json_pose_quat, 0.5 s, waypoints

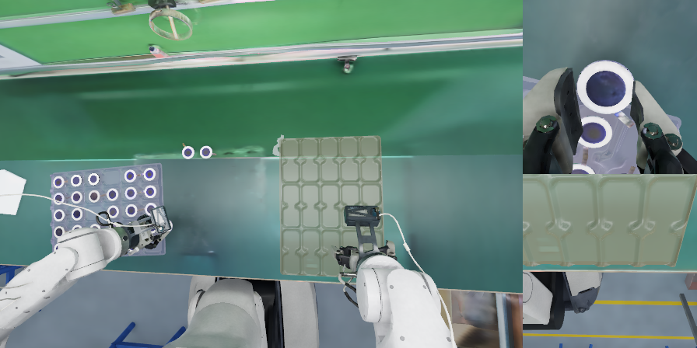R 310 -345 156, 8 0 -100, 1 -100 0, 124. L 340 210 65, 13 -31 -94, -93 -37 0, 36. Camera 453 -205 835, 6 15 -99, 0 -99 -15
{"right": {"position": [0.310, -0.345, 0.156], "rotation": [0.001, -0.999, -0.004, -0.038], "gripper": 0.124}, "left": {"position": [0.340, 0.210, 0.065], "rotation": [0.096, 0.816, -0.551, 0.143], "gripper": 0.036}}

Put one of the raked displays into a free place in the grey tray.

{"right": {"gripper": 0.126}, "left": {"position": [0.299, 0.250, 0.064], "rotation": [0.108, 0.768, -0.616, 0.136], "gripper": 0.025}}
